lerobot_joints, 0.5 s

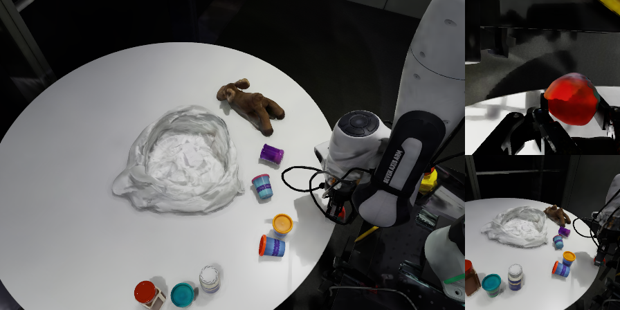R joints 2 16 -1 -168 1 179 -6, 274 4 18, -12 0 -99, -10 100 1, 50. Camera 304 468 866, 28 -47 -84, -86 -51 0
{"j1.pos": 1.7, "j2.pos": 16.0, "j3.pos": -0.7, "j4.pos": -168.4, "j5.pos": 1.0, "j6.pos": 179.0, "j7.pos": -5.9, "grip.pos": 57}

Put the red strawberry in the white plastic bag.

{"j1.pos": 2.7, "j2.pos": 0.4, "j3.pos": -2.0, "j4.pos": -171.0, "j5.pos": -1.0, "j6.pos": 165.9, "j7.pos": -4.2, "grip.pos": 11}
